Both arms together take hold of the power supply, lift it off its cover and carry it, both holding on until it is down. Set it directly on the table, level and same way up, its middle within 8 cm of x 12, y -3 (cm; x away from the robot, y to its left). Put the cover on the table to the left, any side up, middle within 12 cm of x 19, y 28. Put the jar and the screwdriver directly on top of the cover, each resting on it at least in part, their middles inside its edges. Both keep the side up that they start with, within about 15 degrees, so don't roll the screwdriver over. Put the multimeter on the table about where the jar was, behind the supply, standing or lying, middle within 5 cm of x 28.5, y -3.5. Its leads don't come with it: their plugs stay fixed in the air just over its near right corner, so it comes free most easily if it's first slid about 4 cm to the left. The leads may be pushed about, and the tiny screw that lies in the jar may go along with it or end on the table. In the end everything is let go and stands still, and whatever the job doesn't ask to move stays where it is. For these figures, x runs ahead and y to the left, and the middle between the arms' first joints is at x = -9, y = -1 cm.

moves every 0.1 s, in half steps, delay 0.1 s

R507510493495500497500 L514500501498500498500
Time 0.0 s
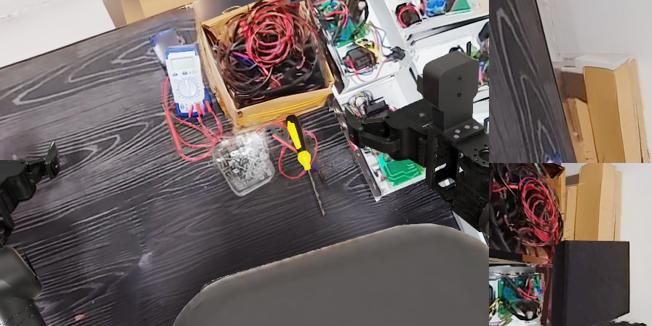C576 R545656314467558574591501541108e594649207 L407688305502556583600498499107e451655188

R515518487487500495500 L528500502497500495500
R522522482481502492500 L553498503494500491500e494498491
R526524483479502492500e538496544 L569498502490500488500e492498490
R527522487483502492500 L561498500491502492500
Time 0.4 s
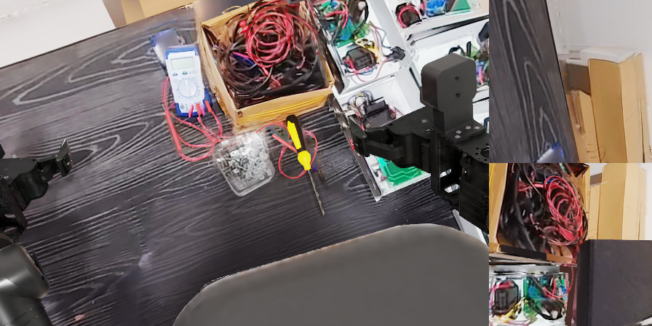C576 R547660310469566568591501541108e594650211 L414688305504559580600493501107e452655188

R537526487480504490500e581476555 L565498503492502490500
R540528486478504487500e573474554 L571500502490500488500
R538530483476502489500e563474552 L578494506493500486500e501500506
R526520491483502492500 L552494506496500491500e486498499
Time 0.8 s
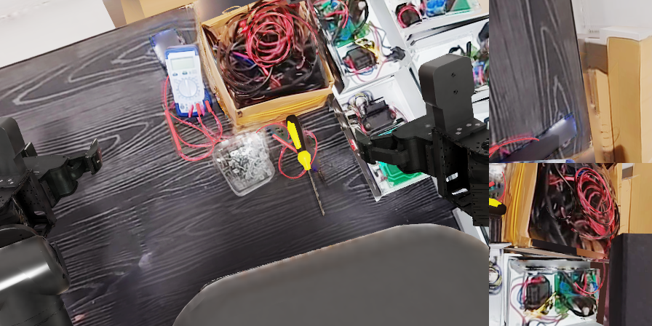C576 R552665306474576559592501539108e605647219 L428689305509564576599485502107e454655189

R520522490485502493486 L547496501493502493500
R520528482483500492486e562460519 L563498501492500488500
R526532481481500492489e574448519 L578492506493502486500
R520526482485500493500 L554494505494502491500e503502513
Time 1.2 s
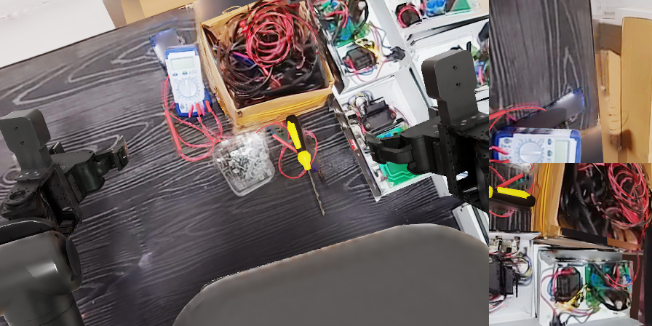C576 R557670304478584550592501538095e614641224 L439689305514568572597478503107e455655191

R520526482485500493478 L554492507494500491500e503500515
R523530478481500492478e551454521 L558498504492500490500
R529534477480502490484e558442526 L578494508493502486500
R522526482486500491500 L552494505494500491500
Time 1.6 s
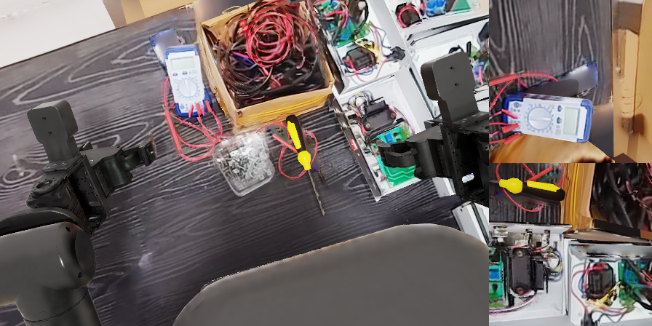C576 R561675300483590540593501537074e624634228 L451689305519571568595470504107e458656194

R518522483487500493483 L552494505494500491500
R518522483485502493483 L560496504492500488500
R522524484483502492488e529460526 L569500504489500485500
R514518491489500496500e526462522 L542500503491498492500
